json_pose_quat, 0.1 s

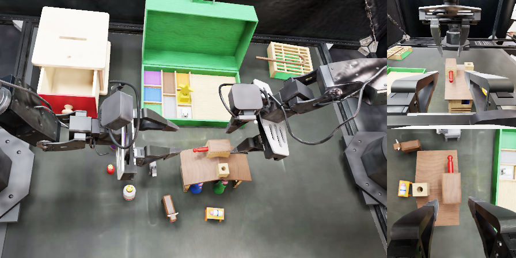R 16 -26 142, -2 46 -89, 100 6 0, 40. L 11 95 159, 3 -99 -12, -100 -3 0, 40. Camera -260 191 700, 46 -21 -86, -10 -98 19
{"right": {"position": [0.016, -0.026, 0.142], "rotation": [0.173, -0.667, -0.706, -0.165], "gripper": 0.040}, "left": {"position": [0.011, 0.095, 0.159], "rotation": [0.463, 0.538, -0.521, 0.475], "gripper": 0.040}}

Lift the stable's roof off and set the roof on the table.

{"right": {"position": [0.017, -0.021, 0.132], "rotation": [0.173, -0.670, -0.703, -0.166]}, "left": {"position": [0.011, 0.095, 0.158]}}
